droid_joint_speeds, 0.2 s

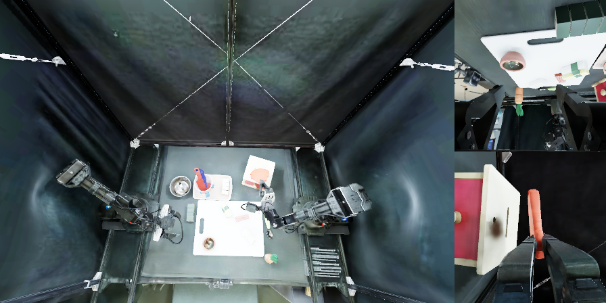R joints 16 -2 49 -80 82 48, 134 -175 181, 94 24 -22, 22 5 97, 4. L joints -30 -43 63 32 30 -43, -82 216 146, -12 -70 -70, 99 -17 0, 62. Camera -169 8 1127, 44 -1 -90, 2 -100 2

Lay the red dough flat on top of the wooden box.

[-0.37, 0.12, 0.11, -0.31, -0.15, 0.25, 1.00, 0.00, 0.00, 0.00, 0.00, 0.00, 0.00, 0.00]
